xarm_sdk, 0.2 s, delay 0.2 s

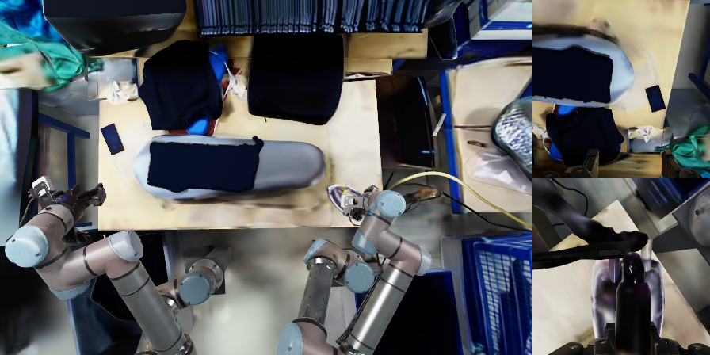R 280 -313 248, 3 5 -100, -79 62 1, 31. L 375 533 530, 47 0 -88, 2 100 1, 62. Camera 297 28 1543, 7 -1 -100, -6 -100 0
right.set_servo_cartesian([279.9, -313.1, 247.5, 179.4, 3.3, -128.0])
right.set_gripper_position(302)
left.set_servo_cartesian([375.0, 533.3, 530.1, 179.1, 27.8, 178.6])
left.set_gripper_position(598)

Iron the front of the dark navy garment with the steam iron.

right.set_servo_cartesian([301.5, -247.5, 297.0, 180.1, 3.1, -119.2])
right.set_gripper_position(2)
left.set_servo_cartesian([373.9, 608.2, 577.5, 179.0, 27.8, 178.6])
